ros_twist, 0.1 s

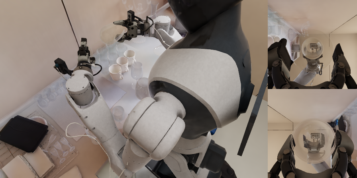R 461 -110 370, 72 69 0, 0 0 -100, 81. L 465 78 371, 70 -72 -1, 1 -1 100, 88. Camera -59 395 815, 38 -48 -79, -79 -62 0

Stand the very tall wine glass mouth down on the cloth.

right_twist: {linear: {x: 0.000, y: 0.000, z: 0.000}, angular: {x: 0.00, y: 0.00, z: 0.00}}
right_gripper: {position: 0.066}
left_twist: {linear: {x: 0.000, y: 0.000, z: 0.000}, angular: {x: 0.00, y: 0.00, z: 0.00}}
left_gripper: {position: 0.061}
